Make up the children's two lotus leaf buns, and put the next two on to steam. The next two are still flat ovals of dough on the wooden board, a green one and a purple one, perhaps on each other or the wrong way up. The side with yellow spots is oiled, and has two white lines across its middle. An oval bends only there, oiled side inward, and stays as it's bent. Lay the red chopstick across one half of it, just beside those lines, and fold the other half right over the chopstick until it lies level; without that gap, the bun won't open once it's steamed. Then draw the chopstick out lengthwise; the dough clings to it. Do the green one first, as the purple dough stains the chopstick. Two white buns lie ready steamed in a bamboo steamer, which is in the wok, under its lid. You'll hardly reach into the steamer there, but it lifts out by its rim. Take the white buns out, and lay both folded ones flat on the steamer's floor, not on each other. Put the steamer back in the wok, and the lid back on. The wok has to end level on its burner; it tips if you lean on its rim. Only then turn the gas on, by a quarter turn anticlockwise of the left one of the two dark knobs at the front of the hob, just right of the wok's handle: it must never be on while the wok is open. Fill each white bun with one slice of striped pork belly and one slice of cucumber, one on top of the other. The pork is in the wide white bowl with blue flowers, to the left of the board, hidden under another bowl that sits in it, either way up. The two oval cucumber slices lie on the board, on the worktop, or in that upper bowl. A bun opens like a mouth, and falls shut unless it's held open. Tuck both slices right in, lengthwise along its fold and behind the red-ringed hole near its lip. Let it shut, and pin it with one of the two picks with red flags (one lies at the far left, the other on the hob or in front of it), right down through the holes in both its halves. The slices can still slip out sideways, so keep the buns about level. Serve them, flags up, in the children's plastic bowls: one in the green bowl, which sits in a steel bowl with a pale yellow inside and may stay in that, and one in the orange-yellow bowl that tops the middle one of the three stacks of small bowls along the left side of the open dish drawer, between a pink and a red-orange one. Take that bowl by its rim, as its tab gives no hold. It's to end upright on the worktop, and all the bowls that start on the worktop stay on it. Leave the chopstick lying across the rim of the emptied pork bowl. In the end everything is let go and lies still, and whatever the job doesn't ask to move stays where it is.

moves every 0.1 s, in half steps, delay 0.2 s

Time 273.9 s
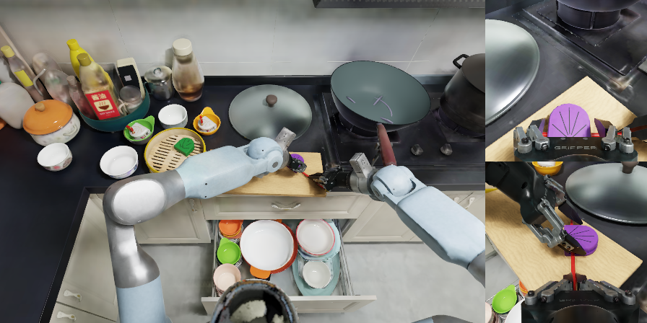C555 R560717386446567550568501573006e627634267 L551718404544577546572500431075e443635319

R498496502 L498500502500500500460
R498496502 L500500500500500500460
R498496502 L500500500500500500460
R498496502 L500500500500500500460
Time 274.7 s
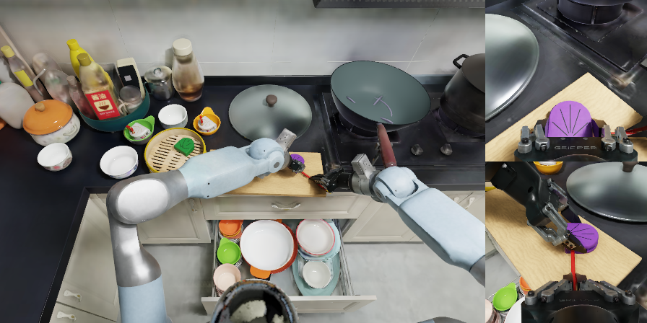C555 R563717382446568550568501573006e629636263 L551719403544578545572500431062e444636320

R547496460 L496500502
R549496462 L494500505
R547494464 L494500505
R541490468 L496500502
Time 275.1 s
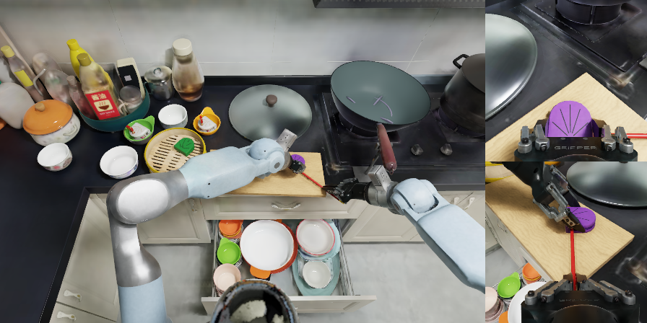C555 R574719371446568549568502573006e633640251 L551719403544578545572500431062e444636320

R525486482
R519450488 L500466500
R521418486 L500430500
R518432498506500501495 L506438503
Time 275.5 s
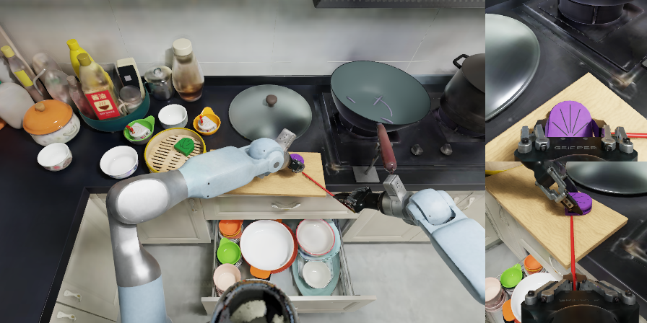C555 R579718366445569548568503573006e634641244 L550719403542579545572501431062e444635319

R509470507 L510470501
R501490506 L508498495
R499488508 L508500495
R499488508 L508500495
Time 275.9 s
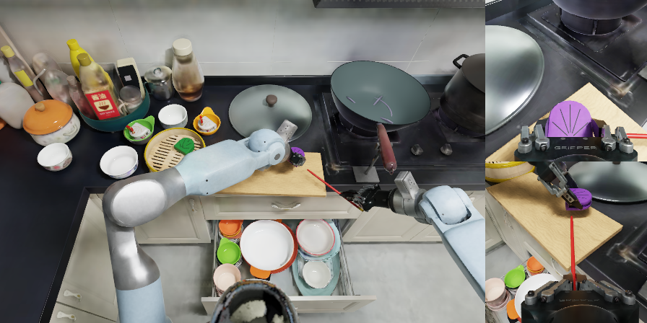C555 R581711365445568549568503573006e632638240 L550710405543578546573501431062e444632317

R499490506 L508500495
R499490506 L506500495
R499490506 L506500495
R498492504 L504498498
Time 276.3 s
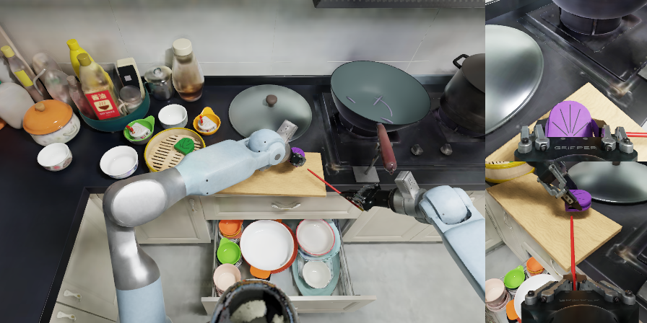C555 R582710365445568549568502573006e632638240 L550711404543578546572501431062e444632317

R498496502 L504498498
L504498498
L504498498
L504498498
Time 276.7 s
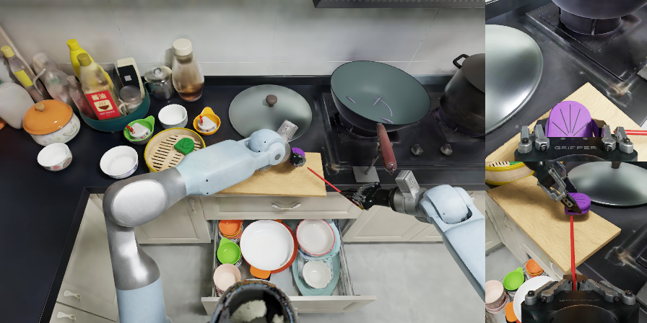C555 R581709366445567550568502573006e632638240 L550711404543578546572501431062e444632317

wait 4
L470496501
L440490501
L420486505500496500490
L452492500
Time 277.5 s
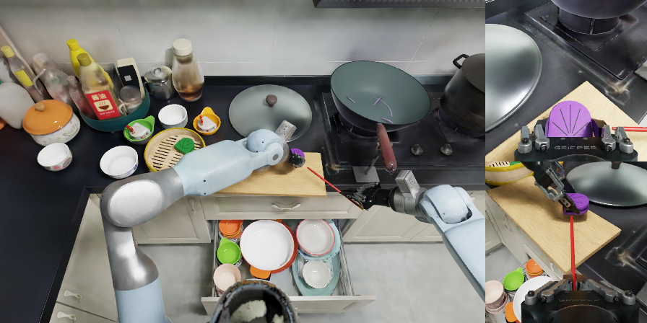C555 R581709366445567550568502573006e632638240 L545710404544578545572500431062e441632316

L454494498e478480476
Re492488499 L440492497500498502490e469474469
Re492488499 L416486507502494502490
R504504498 L448492503
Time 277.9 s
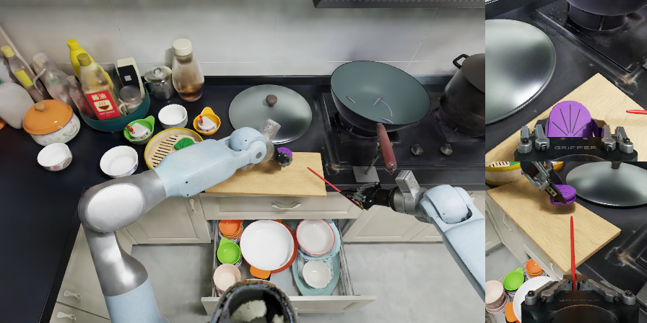C555 R581709366444567550568502573006e632638240 L534708404543578546573499432062e433629312

R504504498 L452498500e483478471
R502504498 L440496497e481472464
L416490507502496504490
L446494505
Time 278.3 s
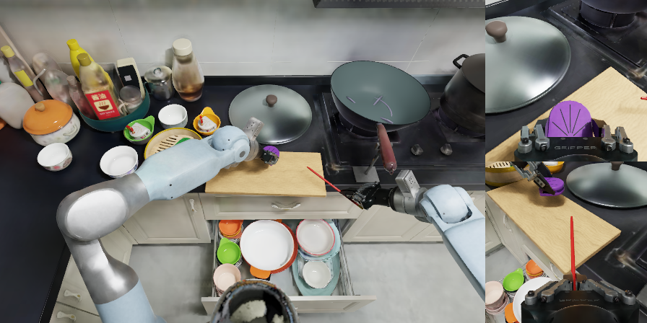C555 R581709366445567550568502573006e631637241 L521706404543578546574499433062e426626306

R474502506500494498495 L452498500
R447502513500486498495 L438498497500498500490e485476461
R431500516500482500495 L418496503e484470453
R459502510500488500495 L446496503
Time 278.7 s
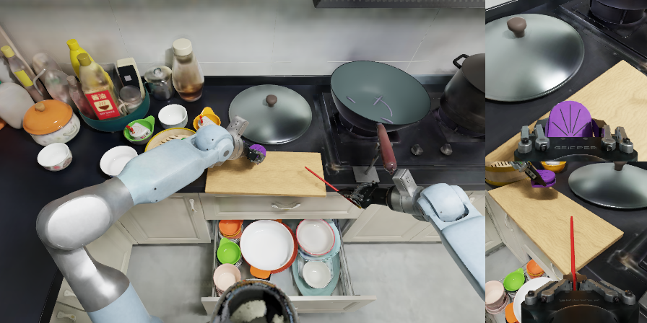C555 R576709367443567547565501576006e631637244 L511705404542578547575499434062e421624302

R459502510498488500495 L446500503500496502490
R445500513500484500495 L436500500e489484467
R433500516500482500495 L420500503502496500490e489480461
R459502510498488500495 L446500503
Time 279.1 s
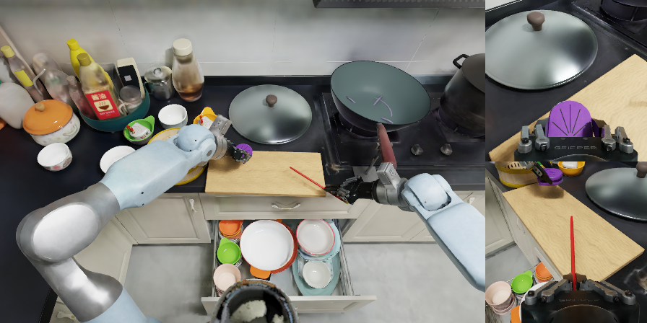C555 R565709370438567541557501582006e630636252 L500705404542578547576499435062e418621295

R459502512500488500495 L448502501
R445500515500484500495 L438500499500498500490e494488474
R431500514500482500495 L418500503e493484466
R459502512500490498495 L446500503
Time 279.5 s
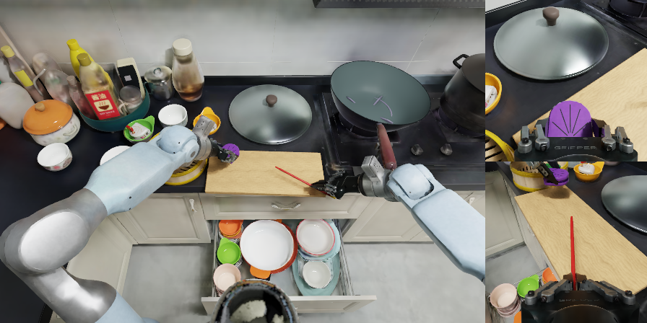C555 R553709373434567534546501589006e627632263 L487705404541577548577499436062e415618290

R459502512498488498495 L446500503500496502490
R445500515500484500495 L436500500e496490478
R433500518500482500495 L420500501e496490474
R459502510498488500495 L444500503
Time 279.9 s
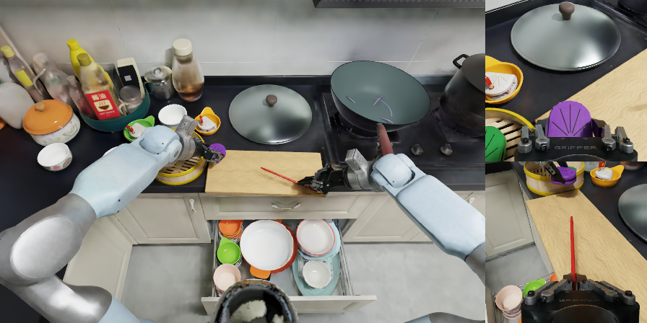C555 R544709375431567528539501592006e622630271 L477705404541577548577499437062e414617286

R459502512500488500495 L446498505500496500490
R445502515500486500495 L436498502500496500490e496494482
R431502516500482500495 L418498503e496492480
R459502512500488500495 L446498503
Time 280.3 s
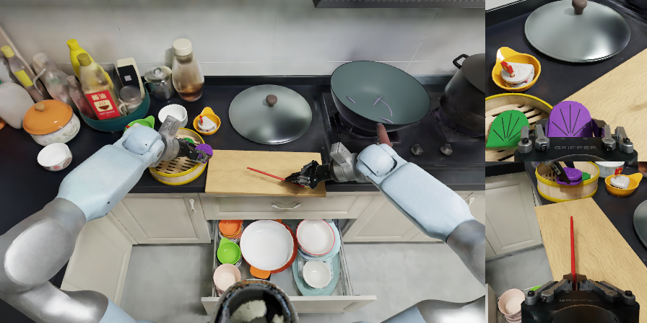C555 R533709378429567521530501596006e617628281 L465705404540578549578499438062e413616283

R461506513500488500495 L446498505502496502490
R447506515500484500496 L436498502
R431506516500482498495 L420498503500496500490e493498489
R459504514500490500495 L448498503e510492495
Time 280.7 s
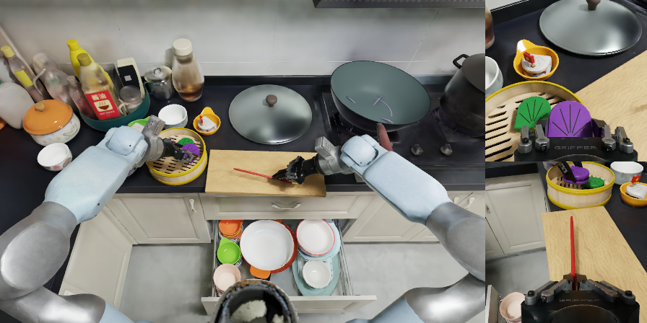C555 R523710380427567513519501598006e610628290 L453705404538578550579500439062e412616280

R457504514500488500495 L452506502
R445508517500484500495 L450512500500496500490
R429508516500480500495 L438518501
R463504511500490500495 L462530501
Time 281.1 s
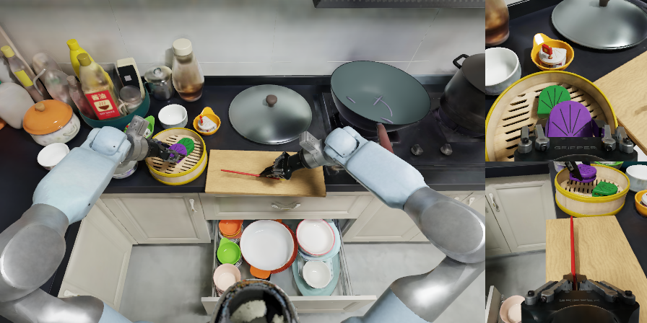C555 R512712383426567506509501600006e602629299 L443706405538578550580500440062e410616280

R491500507 L482542502e501506514
R502498504 L496548496e505504516
L496548496
L496532498
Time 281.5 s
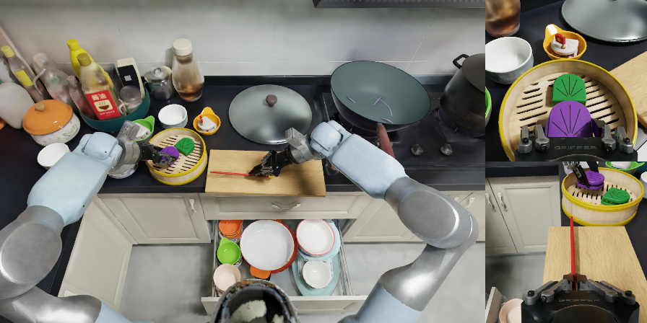C555 R507712384426567502504501600006e597630304 L439712405537578551580500441062e408618281

L496520496
L496508498500500500515
L498506498500500500515
L496504498500500500513
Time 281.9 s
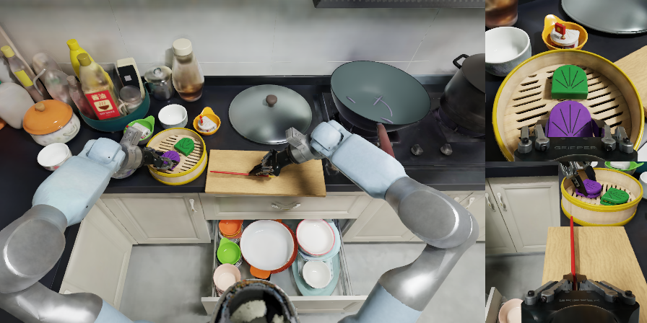C555 R507712385426567503504501600006e597630304 L439716405538578551580500441062e408619282

L496504498500500502506
L496504498
L496504498
L496504498
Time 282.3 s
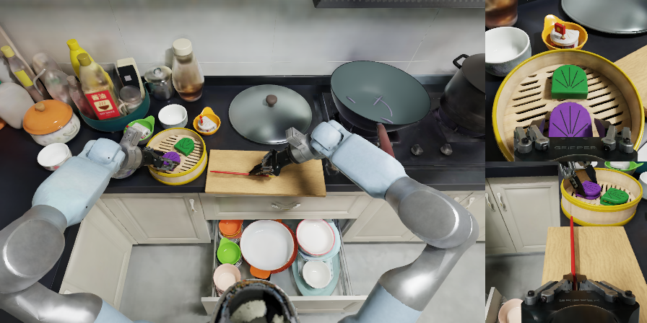C555 R507712385426567503505501600006e597630304 L439716405538578551580500440075e408618282

L496480496
L496462496
L494452499
L494474499
L496480498
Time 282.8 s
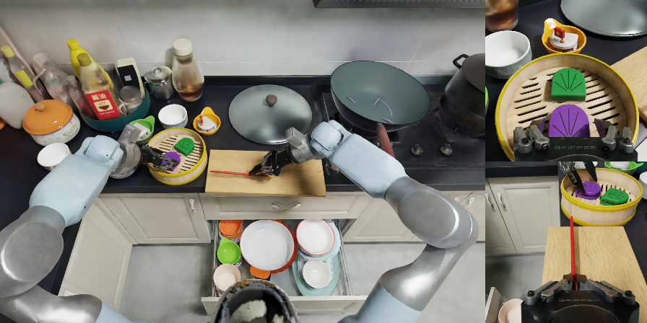C555 R507712385426567503505501600006e597630304 L438710404537578551580500440075e409617280

L496480496
L496476500
L494482501
L496486498e518488496
